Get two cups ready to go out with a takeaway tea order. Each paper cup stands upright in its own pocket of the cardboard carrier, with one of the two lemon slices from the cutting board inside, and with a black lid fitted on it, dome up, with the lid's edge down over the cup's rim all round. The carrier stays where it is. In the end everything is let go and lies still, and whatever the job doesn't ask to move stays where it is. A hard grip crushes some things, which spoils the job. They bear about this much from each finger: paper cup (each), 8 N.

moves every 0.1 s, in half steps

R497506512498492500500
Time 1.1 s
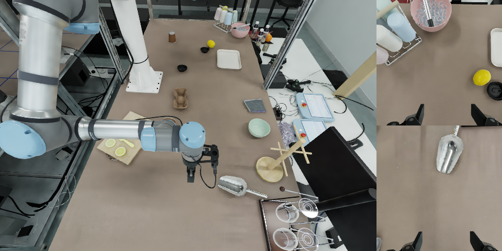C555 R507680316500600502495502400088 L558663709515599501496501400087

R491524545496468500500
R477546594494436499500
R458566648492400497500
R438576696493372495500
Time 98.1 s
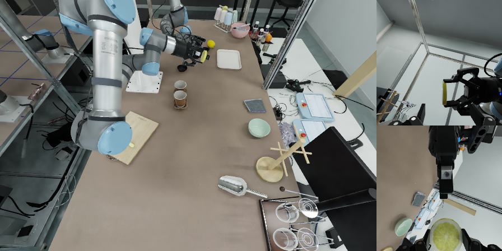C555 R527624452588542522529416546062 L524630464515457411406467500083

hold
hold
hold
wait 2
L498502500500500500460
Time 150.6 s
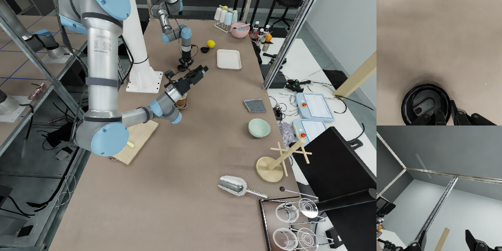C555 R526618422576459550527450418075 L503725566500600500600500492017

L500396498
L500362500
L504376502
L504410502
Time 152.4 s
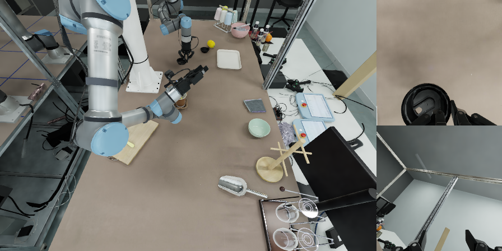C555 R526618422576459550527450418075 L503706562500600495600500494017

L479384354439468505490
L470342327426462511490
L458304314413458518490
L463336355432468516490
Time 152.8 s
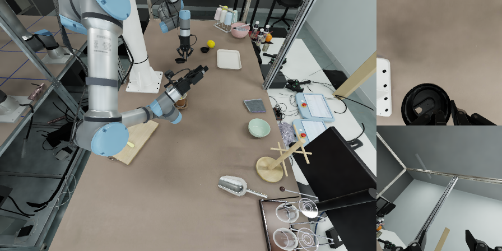C555 R526618422576459550527450418075 L500690543500595468600503509017

L452312361427470523490
L441290372424472529490
L428262379419474537490
L438306410436482531490
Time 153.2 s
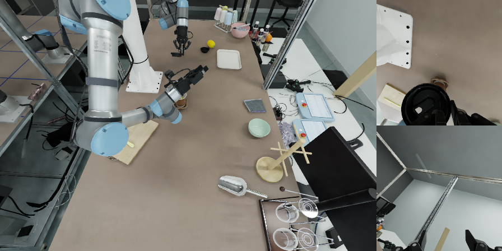C555 R526618422576459550527450418075 L494666526496580440597518518017

L432298425438486533490
L428304445442492533490
L427306457443494535490
L431324470450498532490
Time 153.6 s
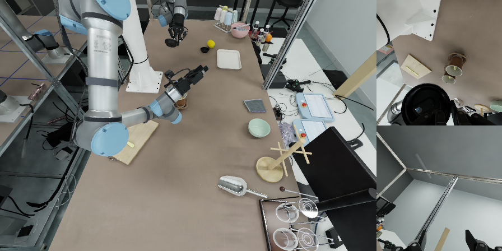C555 R526618422576459550527450418075 L486643518490561422592536516017

L444362483461500525490
L463408491474500517490
L476446497485500510490
L488470499493500505490
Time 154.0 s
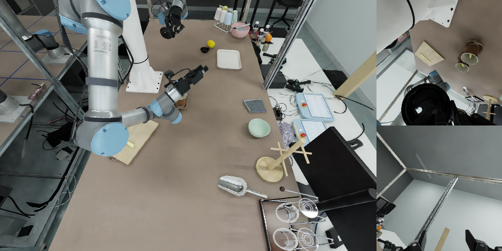C555 R526618422576459550527450418075 L481630517485549414589545511017

L494484499
L496492500
L498496500
hold
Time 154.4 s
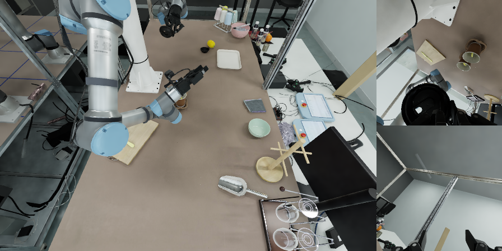C555 R526618422576459550527450418075 L480629517485549414588546510017

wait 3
R493506527496496498500
R470524601489482495500
R429548705479462487500
R433546691481464490500
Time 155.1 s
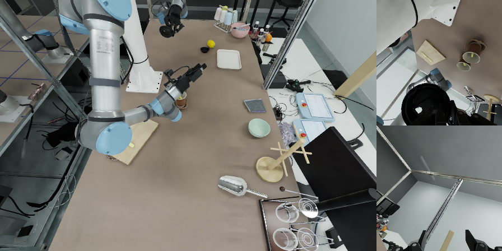C555 R523620433572459556531446422075 L480629517485549414588546510017

R381558770474448481500
R400544710482460486500
R342546771479446475500
R372532708484458480500
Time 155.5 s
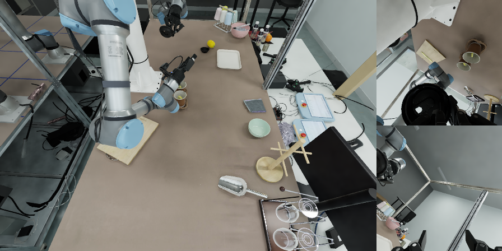C555 R510626461557461572540437434075 L480629517485549414588546510017

R314530756485446470500
R352520692491458477500
R309512717491452471500
R350506659495464477500
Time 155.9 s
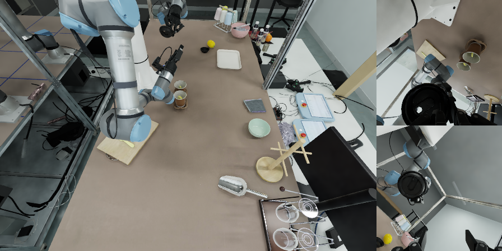C555 R491629488537460584545429446075 L480629517485549414588546510017

R332498661497462473500
R353494629501468478500
R390494594500476482500
R426496560501484488500
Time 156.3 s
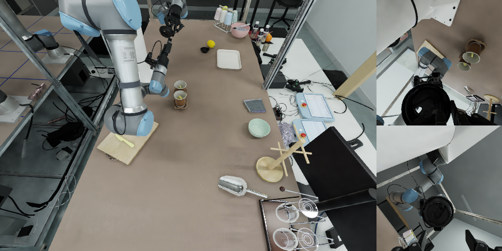C555 R474629504522457588545425452075 L480629517485549414588546510017

R460498533501490494500
R480500518
R489500509
R496500503
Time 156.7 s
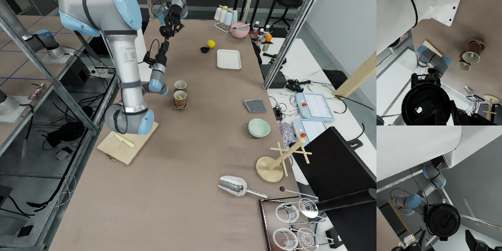C555 R470628507518457588545424453075 L480629517485549414588546510017

hold
hold
hold
hold
R500500498500502500513
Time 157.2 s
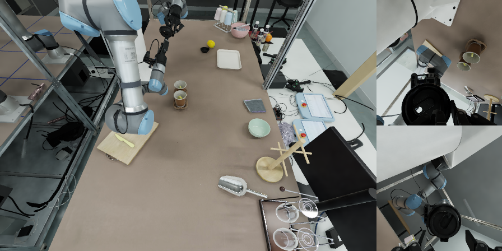C555 R470628507518457588545424454075 L480629517485549414588546510017

R500500498500502500513
R500500498500502500513
R500500498500500500513
R500500500500500500505
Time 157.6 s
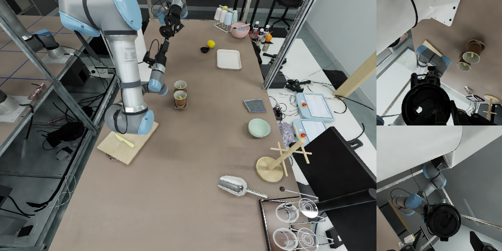C555 R470629507518457588545424453088 L480629517485549414588546510017

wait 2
R505488525
R512466570
R515454594
R514458582
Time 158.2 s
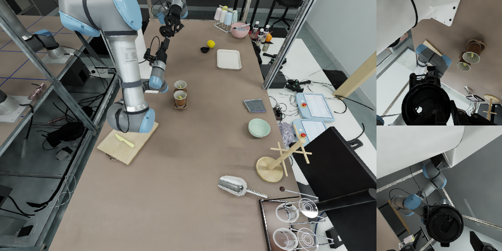C555 R471626513518457588545424454088 L480629517485549414588546510017

R509468559
R506482535
R504490519
R501494508
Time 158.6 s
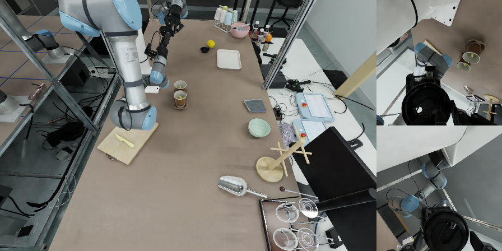C555 R471623518518457588545424454088 L480629517485549414588546510017

R502498504
hold
hold
hold
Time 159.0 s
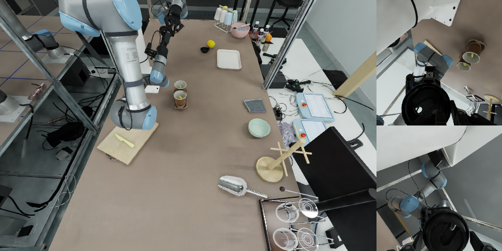C555 R472623519518457588545424454088 L480629517485549414588546510017

R500502500500500500460
R500502498500500500460
R500502498500500500460
hold
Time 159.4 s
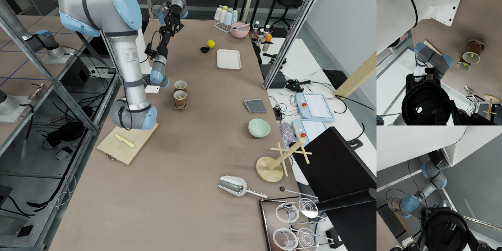C555 R472623519518457588545424454076 L480629517485549414588546510017

R500500498500500500466
R500500500500500500470
R500500500500500500470
R500500500500500500470 L500500500500500500540
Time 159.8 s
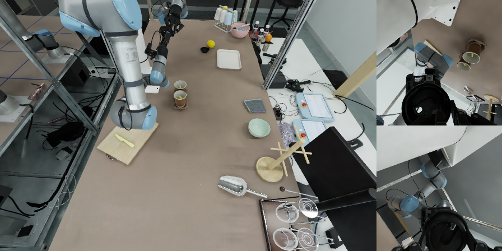C555 R472623518518457588545424453074 L480629517485549414588546510017

L500498500500500500540
L500500500500500500540
L500500500500500500540
L500500500500500500540
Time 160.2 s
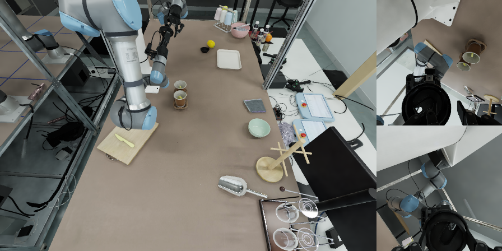C555 R472623518518457588545424453074 L480629517485549414588546510049

L500498500498500500540
L500498500498500500531
L500498500498500500530
L500500500500500500522
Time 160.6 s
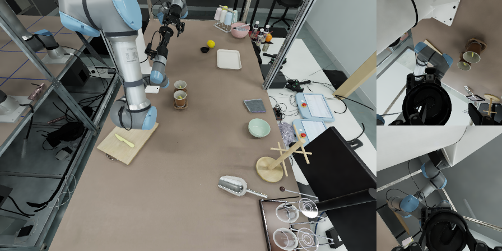C555 R472623518518457588545424453074 L480628517485548414588546510083

L500502500500500500507
hold
hold
R505504493491502493490
R518516470471508476490
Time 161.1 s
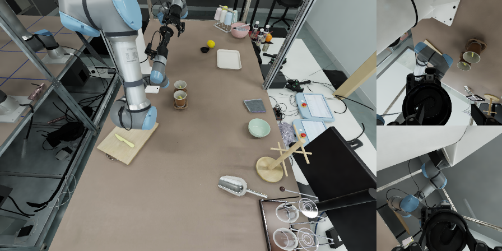C555 R472623518518458589544423454074 L480628517485548414588546510087

R535530440443512455490
R547542407421516438490
R552548387409514433490
R545542395421512440490
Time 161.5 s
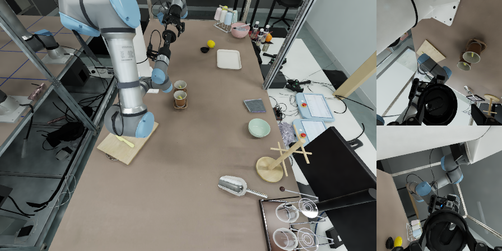C555 R477628510517480597523406477074 L480629517485548414588546510087

R532530419443506459490
R518518448465504476490
R510510471481502488490
R504504486491500493490
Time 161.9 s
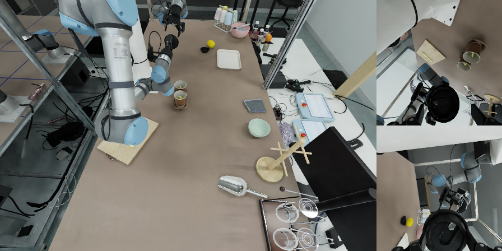C555 R480631502517496598510401495074 L480629517485548414588546510087

R501502492
hold
hold
hold
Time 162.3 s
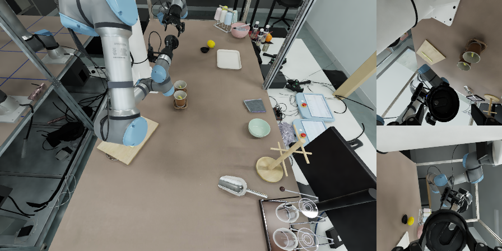C555 R480631501517498599508400496074 L480629517485548414588546510087

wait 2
R502500502
R503506504495502495490
R509514507487502490490
R515524510478504483490
R523536511469504476490
